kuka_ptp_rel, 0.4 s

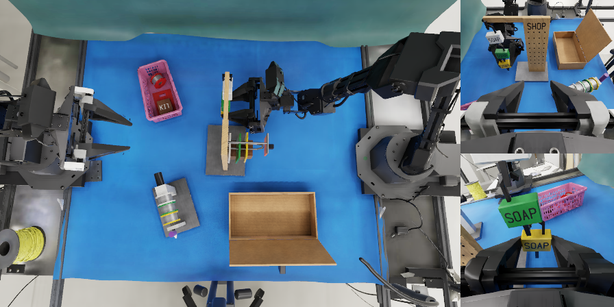R joints -28 29 43 -33 -68 24, 131 -5 70, -2 99 -15, 98 -1 -21, 43. L joints 2 -57 62 -7 16 6, 0 196 250, -1 -90 -44, -100 0 0, 42. Camera -132 -15 771, 19 0 -98, 2 -100 1

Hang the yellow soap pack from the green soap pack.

R: PTP_REL {A1 -0.13, A2 0.59, A3 -0.52, A4 1.56, A5 0.23, A6 -10.69}
R: GRIP(32.1)
L: GRIP(42.1)
